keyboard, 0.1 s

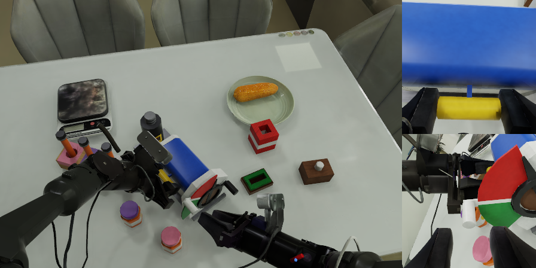R 22 608 234, -81 27 51, 50 77 39, 30. L -81 671 352, 48 79 39, 64 -1 -77, 48. Camera 743, 0 82 58, 100 0 0

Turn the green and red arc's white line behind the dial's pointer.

R> a5 f1 w3 L> x12
